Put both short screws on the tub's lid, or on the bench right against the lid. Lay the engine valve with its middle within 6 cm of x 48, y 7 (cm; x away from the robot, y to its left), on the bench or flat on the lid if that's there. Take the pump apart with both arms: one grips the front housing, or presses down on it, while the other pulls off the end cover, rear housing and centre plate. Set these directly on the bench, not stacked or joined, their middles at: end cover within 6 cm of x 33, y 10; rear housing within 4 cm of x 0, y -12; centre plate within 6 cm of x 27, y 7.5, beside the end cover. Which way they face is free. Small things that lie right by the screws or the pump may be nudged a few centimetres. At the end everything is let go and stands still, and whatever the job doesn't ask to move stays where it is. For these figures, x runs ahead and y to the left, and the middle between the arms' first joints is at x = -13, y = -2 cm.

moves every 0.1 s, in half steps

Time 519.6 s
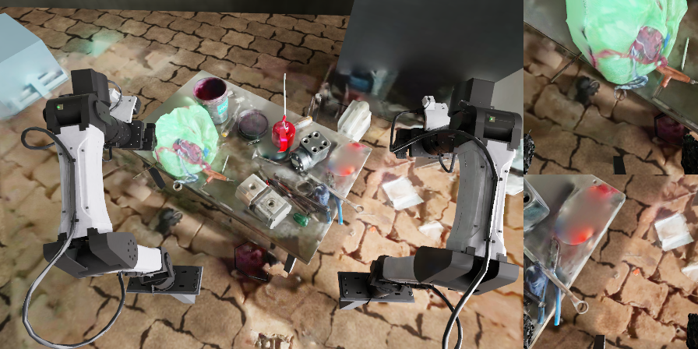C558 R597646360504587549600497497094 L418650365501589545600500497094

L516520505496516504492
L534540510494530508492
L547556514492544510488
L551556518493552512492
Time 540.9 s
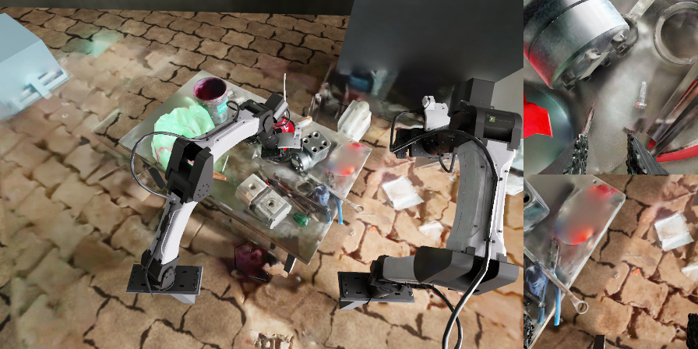C558 R597646360504587549600497497094 L517702389538592505493508401027

L510558458483516521500
L502554462485512519500
L493538470487508515500
L491526478491506514500
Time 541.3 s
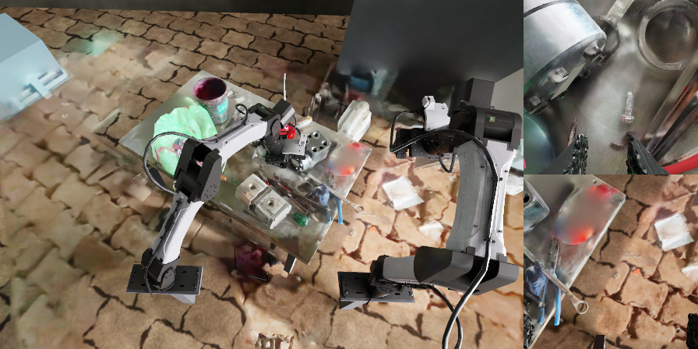C558 R597646360504587549600497497094 L519707386534594500488504401027

L489522481491504512500
L489524481491504512500
L489528479491502514500
L489528479491502512500
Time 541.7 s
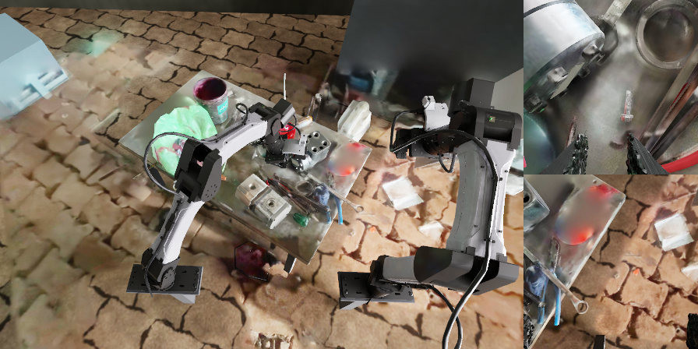C558 R597646360504587549600497497094 L519707385533594499487503401027

L491524482493502512500
L493516488496502508500
L494508494
L496502498
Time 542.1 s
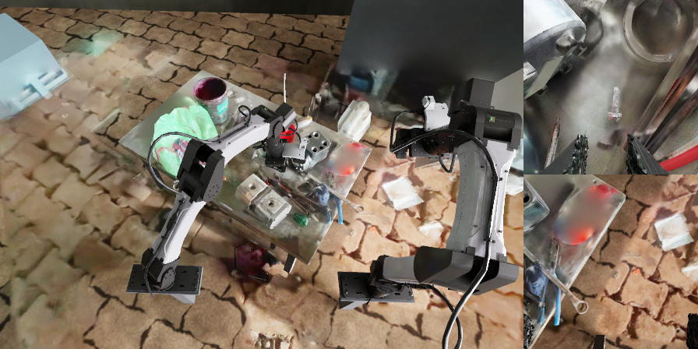C558 R597646360504587549600497497094 L518710383529596496486500401027

hold
hold
hold
L508516496500504500494
L512530493500510500494
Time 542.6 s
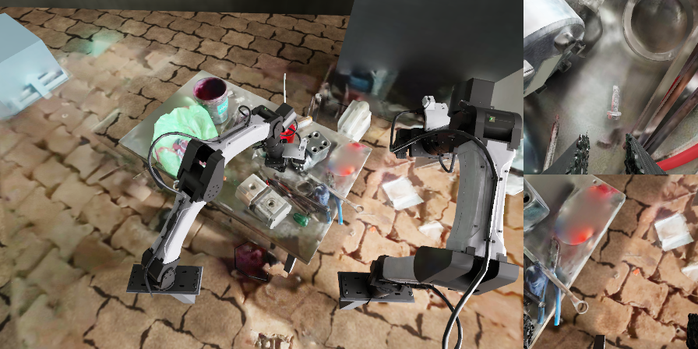C558 R597646360504587549600497497094 L518710383529596496485500401024

L516542491500512500500
L516544491500512498500
L514542495500508498500
L510538496
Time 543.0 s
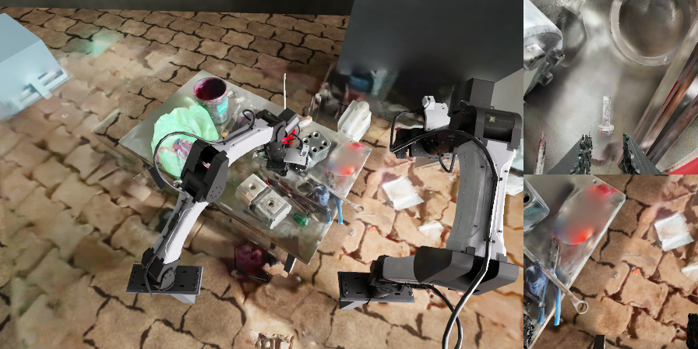C558 R597646360504587549600497497094 L519715381527596494480499402022

L510538498
L508538498
L508538498
L508536498
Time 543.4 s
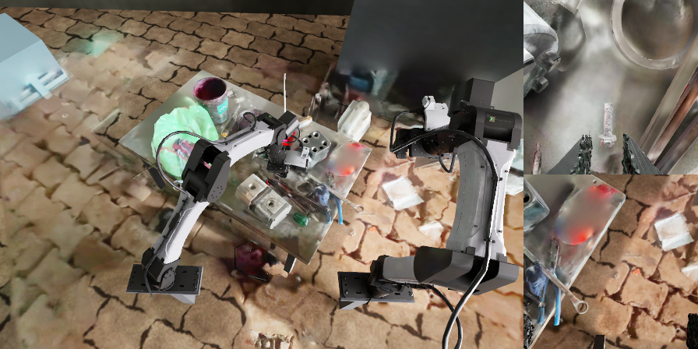C558 R597646360504587549600497497094 L520718381528596494480499402022

L508534496
L508528496
L506524496
L504520496
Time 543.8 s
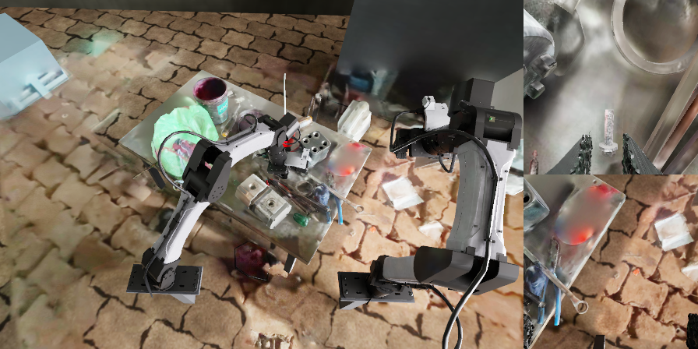C558 R597646360504587549600497497094 L520719381528596494480500402022

L502520496
L502520496
L502518496
L504514496
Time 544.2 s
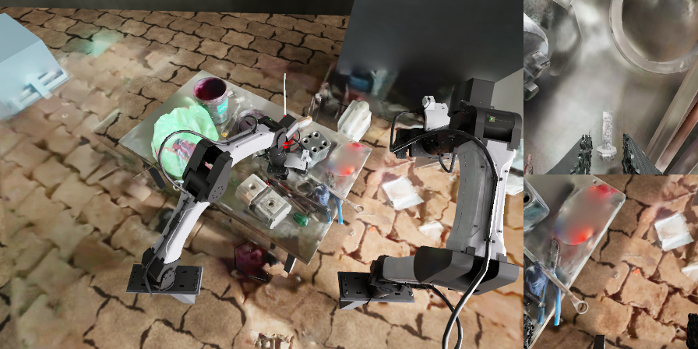C558 R597646360504587549600497497094 L520721381528596494479500402022

L504508498
L504504498
L502504498
L502504498500500498478
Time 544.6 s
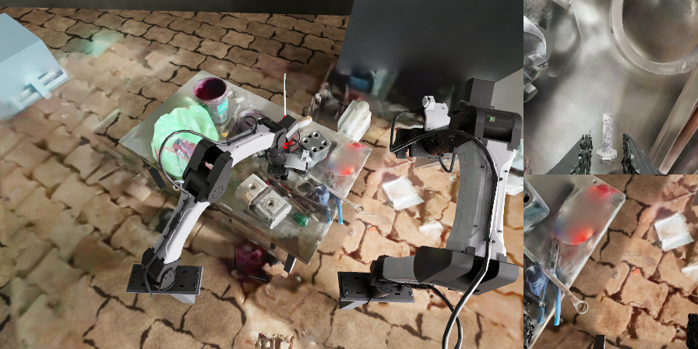C558 R597646360504587549600497497094 L520721381528596494479500402016

L502504498500500498478
L500504496498500500491
L498504494498500500491
L498504494498500500491
L498504494
L498504494
L498504494
L498504494
L498504494
L498504494
L498504494
L498504494
L492474494
L488444495
L459418518508500496491
L434390543520502491491
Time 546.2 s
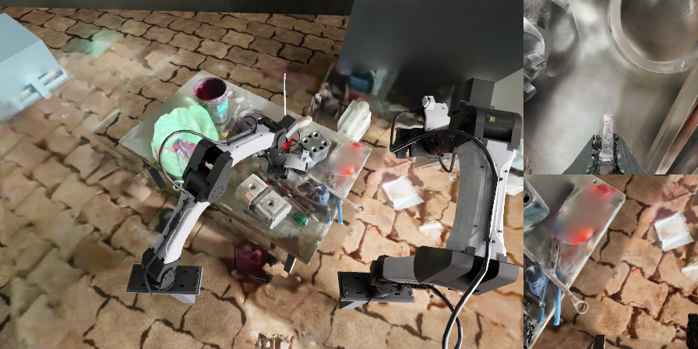C558 R597646360504587549600497497094 L519721381528596494478500402011

L418378584533502486491
L410374622543500482491
L417392644547502482491
L429416649549504484491
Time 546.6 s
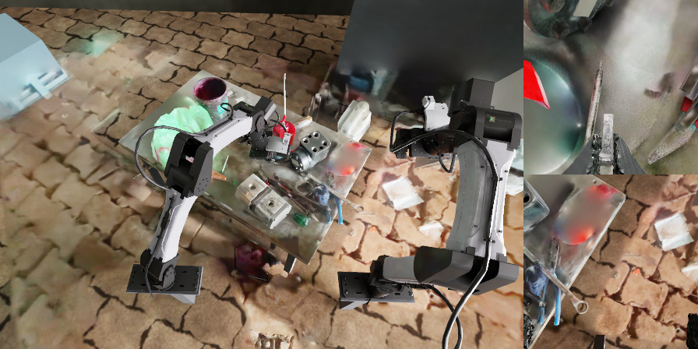C558 R597646360504587549600497497094 L505711397533594506480513403011

L442422655551506484491
L450430664553508483491
L454452658549506486491
L457472646543506488491
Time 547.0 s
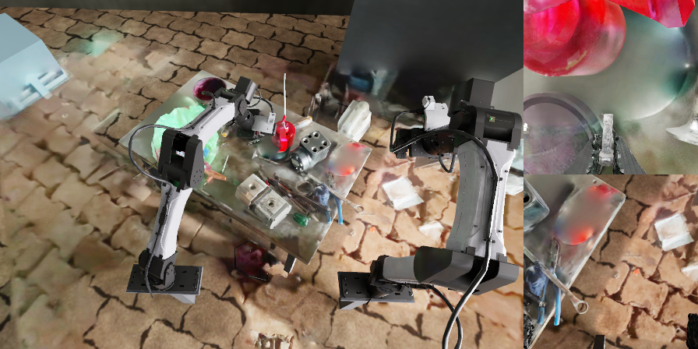C558 R597646360504587549600497497094 L496705420539588526480535408011

L470484627537506488491
L482482615537506488491
L491476598533506488491
L494472588531504487491
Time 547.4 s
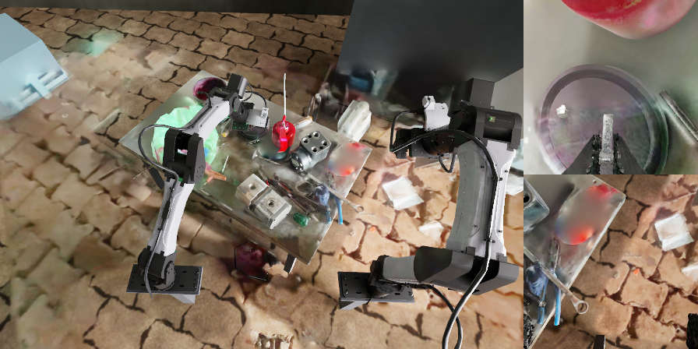C558 R597646360504587549600497497094 L493709435542584535480546414011

L495466572527504489491
L493464558523502489491
L494462544518500491491
L496460534514500493491
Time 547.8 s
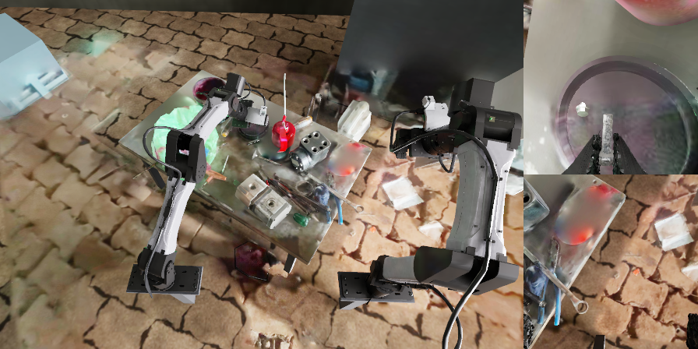C558 R597646360504587549600497497094 L492710440544581539479551416011

L497460530514500493491
L497460526512500493491
L495466520510500494491
L493466520510500494491
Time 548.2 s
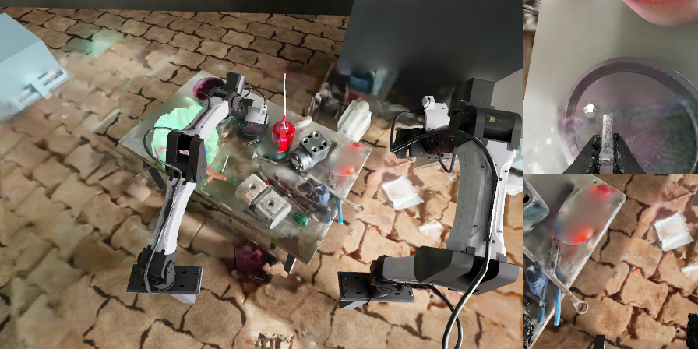C558 R597646360504587549600497497094 L493709441544580540479552417011

L493466520510498494491
L495470518508498494491
L499476512506500496491
L504480506
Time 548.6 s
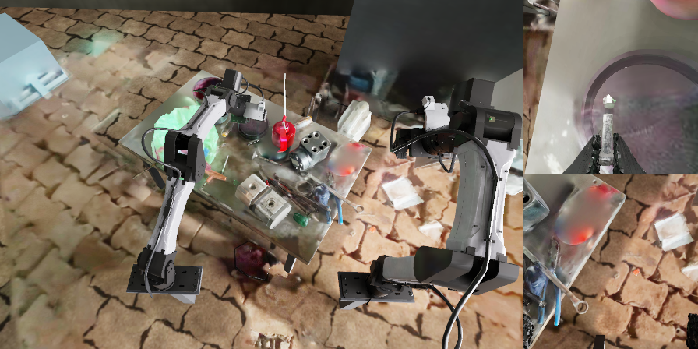C558 R597646360504587549600497497094 L492705444546578543481556419011

L504492500
L500506494
L500508494
L500508494
L500508494
L500508494
L500506494
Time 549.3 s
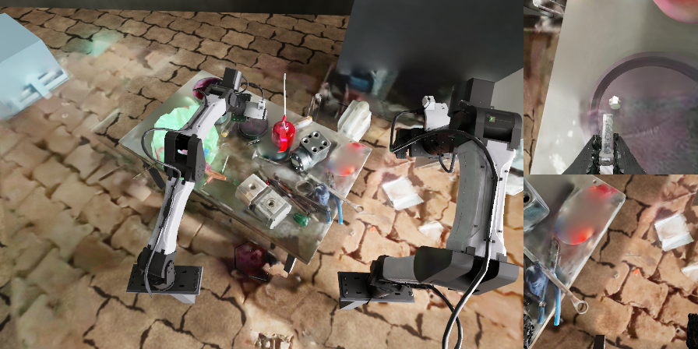C558 R597646360504587549600497497094 L492705444546577543481556420011

L500504496
hold
L500496500
L500496500
L500496500
L500496500
L500496500
L500496500
L496518500
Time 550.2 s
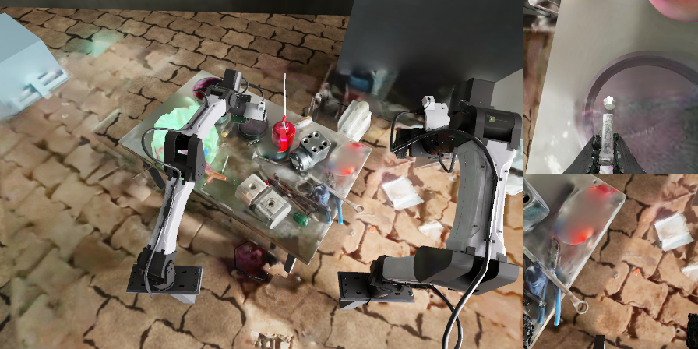C558 R597646360504587549600497497094 L492706444546578542481556419011

L494538500
L496542500
L500520508506498498491
L501484520512498497491
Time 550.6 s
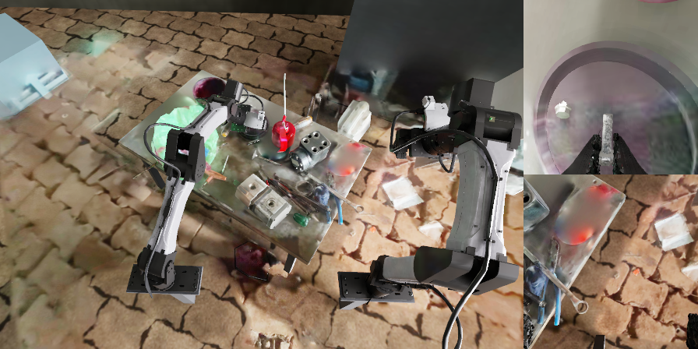C558 R597646360504587549600497497094 L491717442545580539480552417011

L501476518512498497491
L498478510508498498514
L498478508506498498510
L496478506504498500507
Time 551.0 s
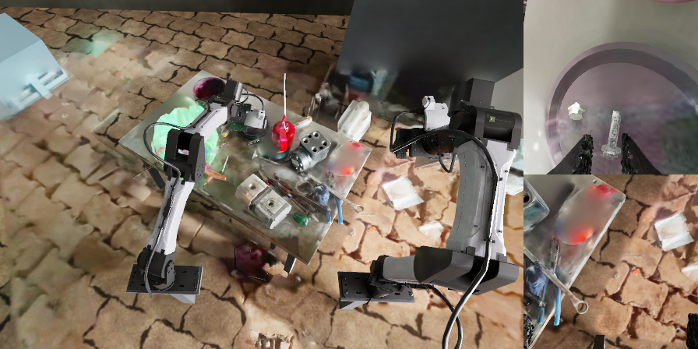C558 R597646360504587549600497497094 L492716443546578542481555419021

L494484502
L496484502
L494484502
L496484502
L496484502
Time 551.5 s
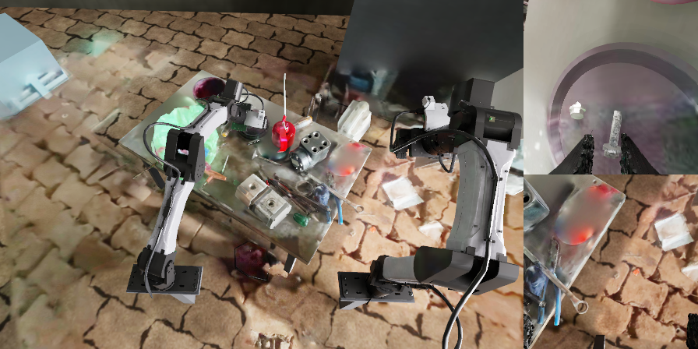C558 R597646360504587549600497497094 L492716443546578542481555419020

L496488502
L496490502
L498494504
L498496504
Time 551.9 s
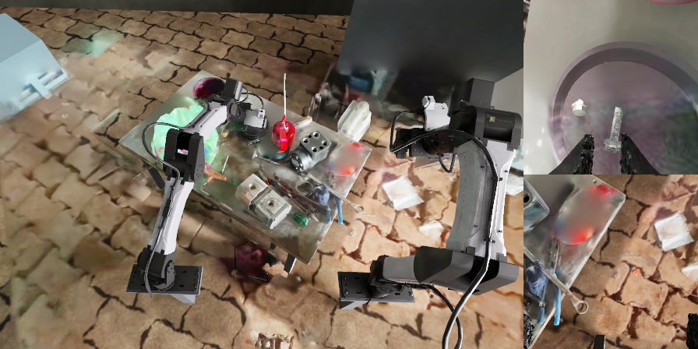C558 R597646360504587549600497497094 L492715443546578542480555419020

L500496504
L500496504
L500496504
hold
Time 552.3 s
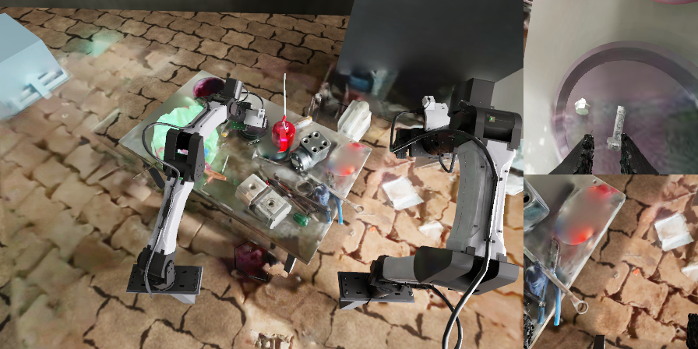C558 R597646360504587549600497497094 L491714443546578543481556419020

hold
hold
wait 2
L491474484
L482448467
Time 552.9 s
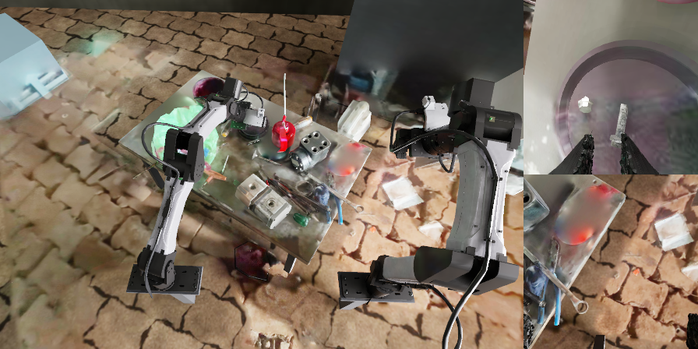C558 R597646360504587549600497497094 L491713443546578543481556419020

L490442423492502506500
L503450392483504513500
L523484365473506521500
L539518350465508526500
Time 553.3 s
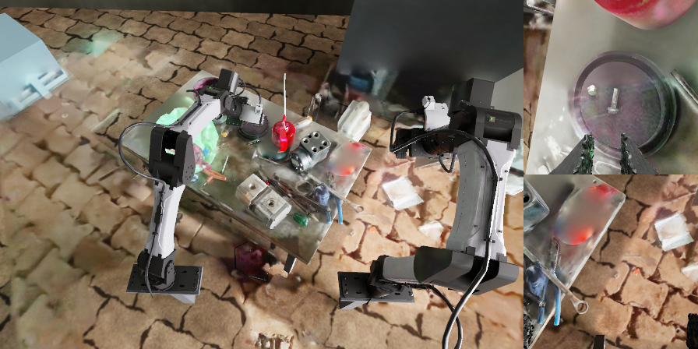C558 R597646360504587549600497497094 L490698431543580542478554419020

L548548344461508528500
L539560352459506526500
L524564375461502524500
L515560397465498522500
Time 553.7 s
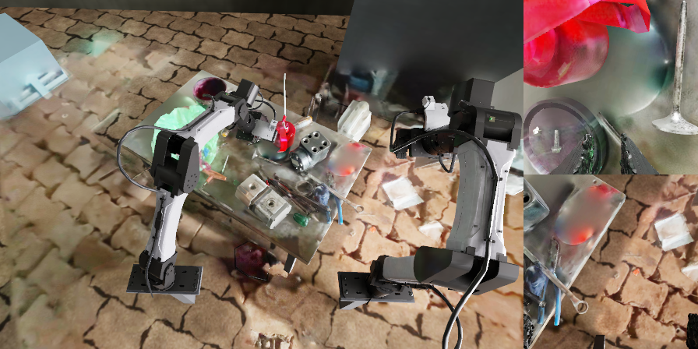C558 R597646360504587549600497497094 L498701412536589527468539414020

L512558414471498521500
L512560422473498521500
L507556434475498517500
L503552444477498515500
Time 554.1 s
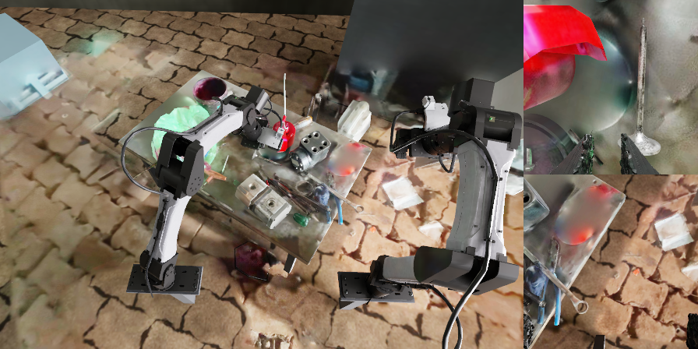C558 R597646360504587549600497497094 L501704404531593521465532412020

L496550458481496511500
L496546466483496511500
L496546468486498509500
L496546468486498509500
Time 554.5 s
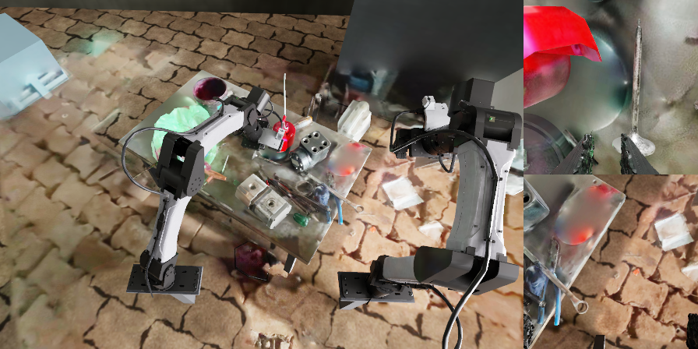C558 R597646360504587549600497497094 L501704404530593521466531411020

L498546468486500509500
L498546468486500509500
L499540472486500507500
L497532480490500506500
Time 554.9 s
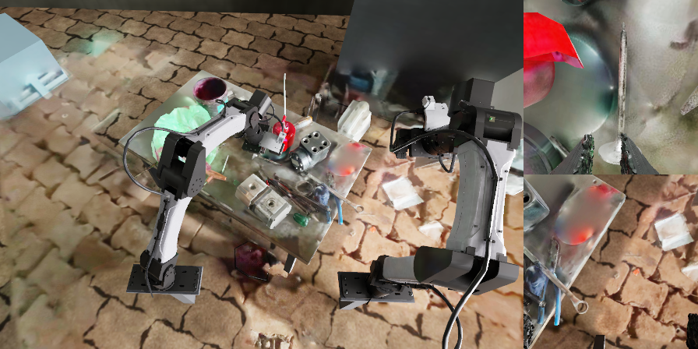C558 R597646360504587549600497497094 L501706401528594518465527410020

L496526490492498504500
L496524494494500504500
L498518498
L498514500
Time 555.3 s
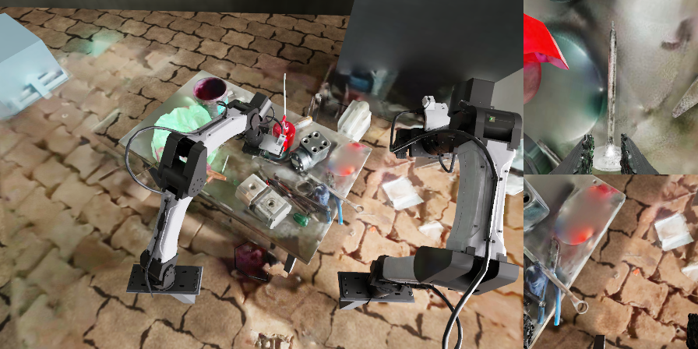C558 R597646360504587549600497497094 L500709399526595515465524409020

L500508502
hold
hold
L500496504
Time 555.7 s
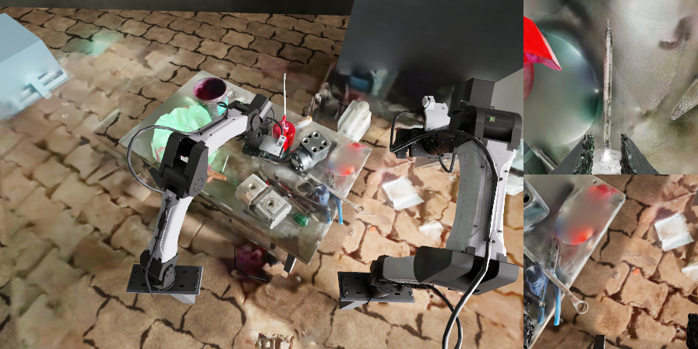C558 R597646360504587549600497497094 L500710399526596514465523409020

L502494504
L502494504
L502494504
L502494504
L502494504
L502494504
L502494504
L502496504
L500496502
hold
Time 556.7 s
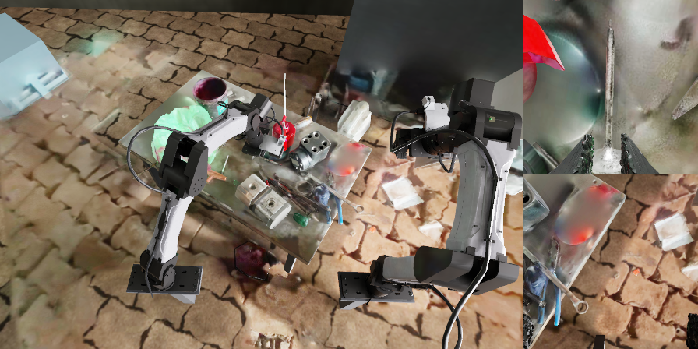C558 R597646360504587549600497497094 L500709399526596515465523409020

hold
L504518504
L510532506
L512544507
L512544507
L512538507
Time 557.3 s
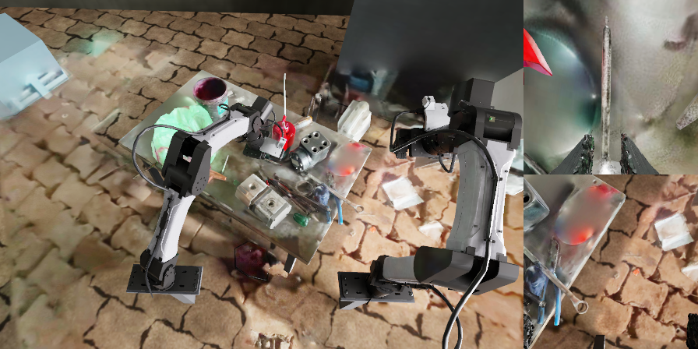C558 R597646360504587549600497497094 L501714400525596513465522409020

L510534504
L508534500
L508538498
L506540496
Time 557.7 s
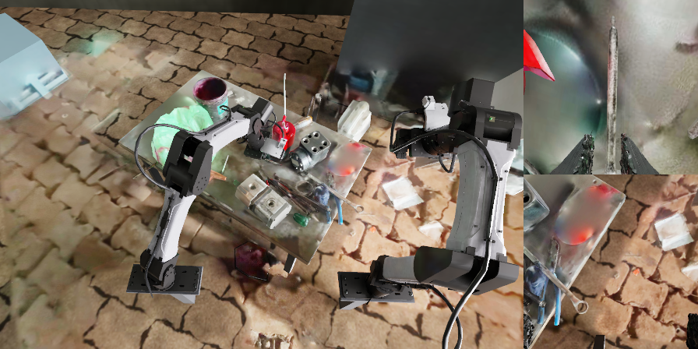C558 R597646360504587549600497497094 L502716401526596515465523409020

L506542496
L506540494
L506532494
L506526494
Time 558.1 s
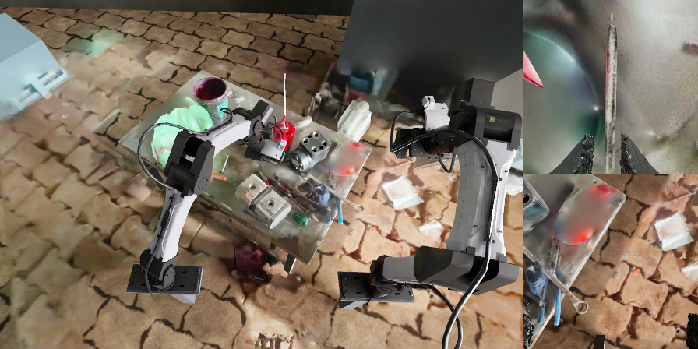C558 R597646360504587549600497497094 L502718401526596514465523409020

L504522492
L504522492
L504522492
L504520492
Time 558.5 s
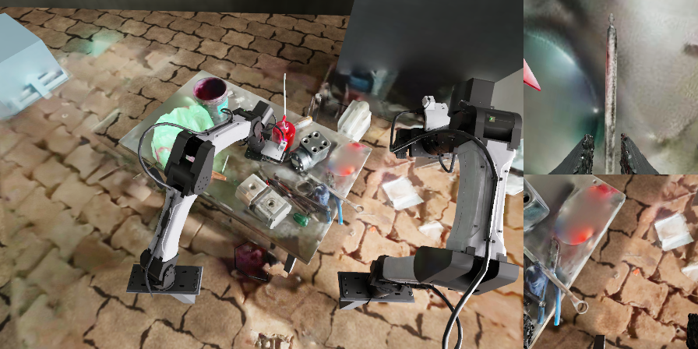C558 R597646360504587549600497497094 L502719401526596514465523409020

L504516492
L502510496
L500506500
L500504500
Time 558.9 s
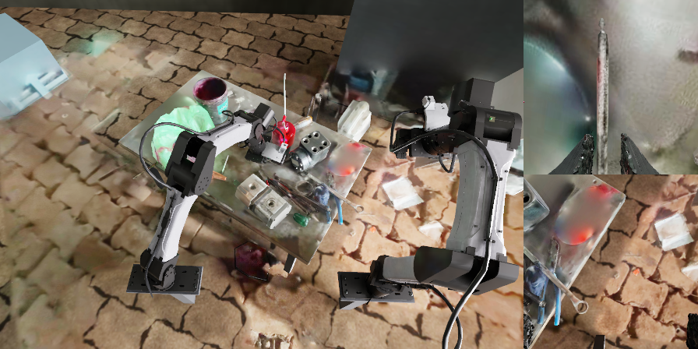C558 R597646360504587549600497497094 L502721400526596514464523410020

L500504500500498498481
L500504502500498500481
L498502500500498500494
hold
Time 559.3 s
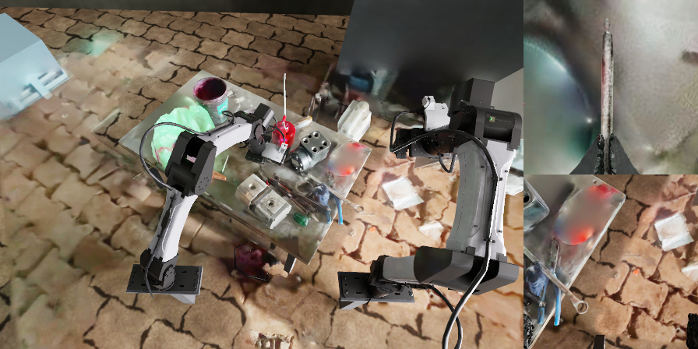C558 R597646360504587549600497497094 L503721401526595515464524410005

hold
L496502498
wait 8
L492472496
L486442491
L465402482504490498496
L443362473512482495496
L424330498521474489496
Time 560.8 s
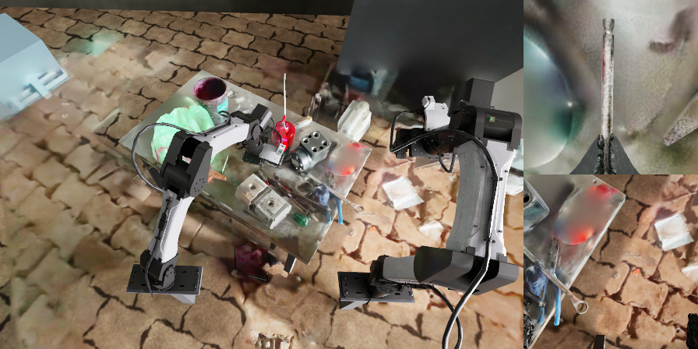C558 R597646360504587549600497497094 L498716396524596514467522408005

L418310538529470483496
L419338594531466481496
L422378618527468483496
L443418639527470483496
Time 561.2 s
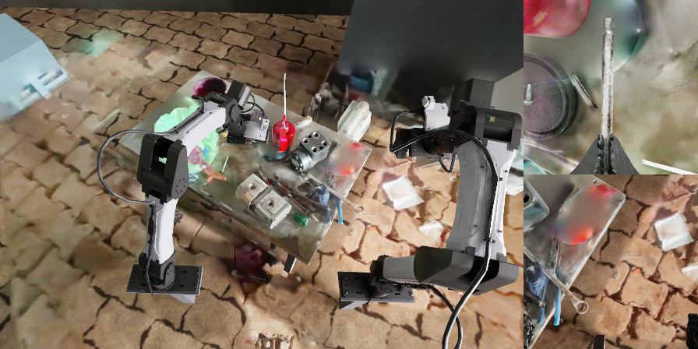C558 R597646360504587549600497497094 L486696409528591531485536408005

L461452648525472483496
L481500639519476485496
L493520636521478483496
L504518620523480481496
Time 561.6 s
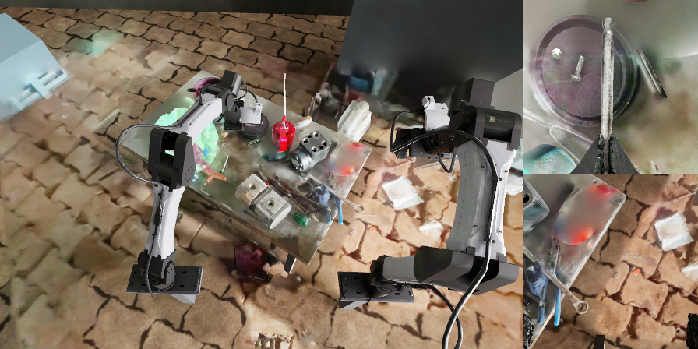C558 R597646360504587549600497497094 L482702427527588538499540408005

L511504611527480479496
L513486601529484481496
L513476595531484481496
L510466581529488483496
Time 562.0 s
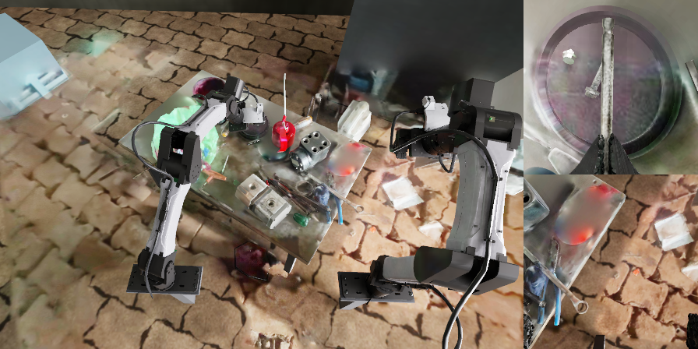C558 R597646360504587549600497497094 L484711436528585543507543410005

L505460568527490487496
L501452558525492489496
L499446552522494491496
L498444546520496493496
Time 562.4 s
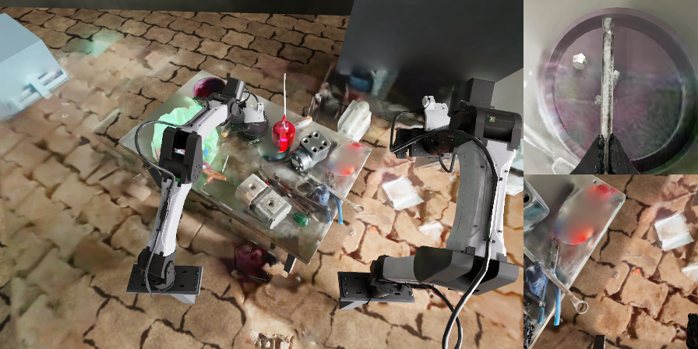C558 R597646360504587549600497497094 L485712439529584547510546412005

L498446542520496493496
L496450540518496493496
L496452538518496493496
L494456534516498495496
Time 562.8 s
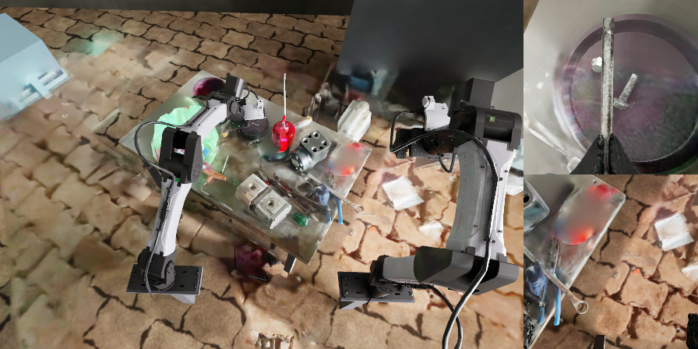C558 R597646360504587549600497497094 L485709442530581550512549414005

L497466524512498497496
L499480512506500498496
L502492502
L502498498
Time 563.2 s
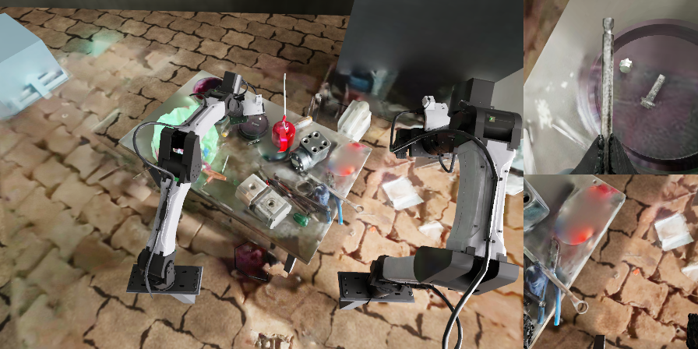C558 R597646360504587549600497497094 L485706445530578554514553416005

hold
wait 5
L500504496494486496496
L498506496490470490496
L494510494487456485496
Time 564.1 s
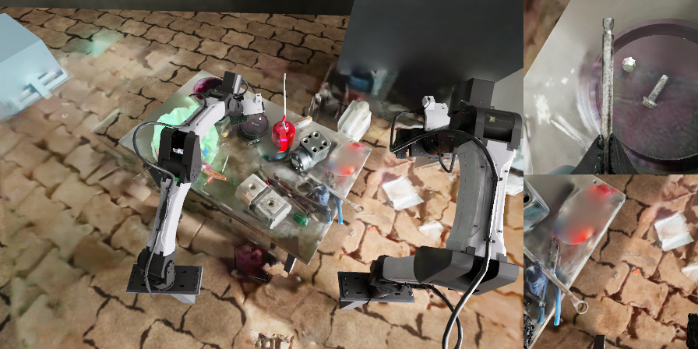C558 R597646360504587549600497497094 L484706445529579555521551416005

L492514494483448483496
L494516490483446483496
L499518488481444481496
L499522486479444483496
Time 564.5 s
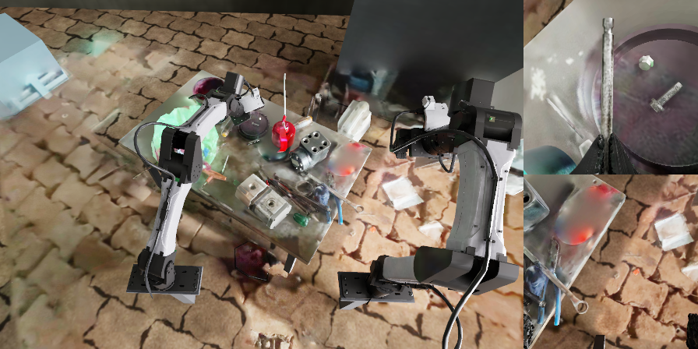C558 R597646360504587549600497497094 L483706445522579557545543422005

L495524484477442483496
L493528484477442483496
L491534480475442483496
L493544480479458489496
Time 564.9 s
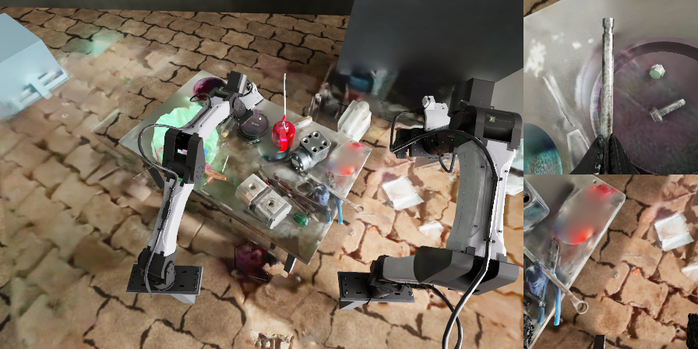C558 R597646360504587549600497497094 L482706445517581556568532434005

L495550482484472495496
L497556482488484501496
L499564482490490504496
L501562482490494504496
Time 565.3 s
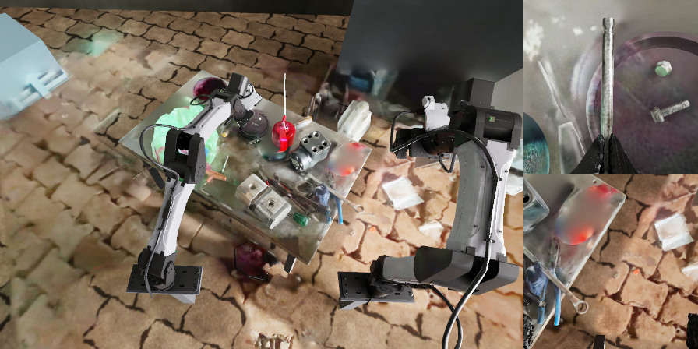C558 R597646360504587549600497497094 L482710444514583554574528439005

L501552486492496504496
L502536490496498504520
L502532492496498504520
L502532490496498504515
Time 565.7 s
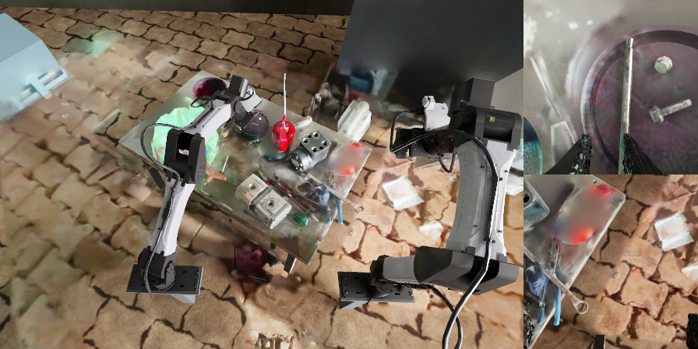C558 R597646360504587549600497497094 L482711444514583554574528439023

L503534488494498504500
L503532486494498504500
L500524490494498502500
L500516494
